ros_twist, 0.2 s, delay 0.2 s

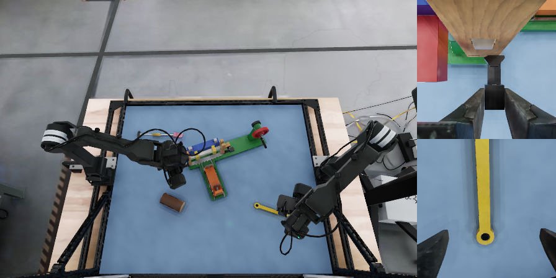R -159 -300 58, 3 2 -100, 94 -35 2, 79. L 22 136 66, 14 -36 -92, -94 -34 -1, 16. Camera -301 10 1031, 42 1 -91, 0 -100 -1

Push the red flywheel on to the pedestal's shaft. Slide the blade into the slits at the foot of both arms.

right_twist: {linear: {x: -0.010, y: -0.003, z: -0.005}, angular: {x: -0.02, y: 0.08, z: -0.02}}
right_gripper: {position: 0.080}
left_twist: {linear: {x: 0.000, y: 0.000, z: 0.000}, angular: {x: 0.00, y: 0.00, z: 0.00}}
left_gripper: {position: 0.000}
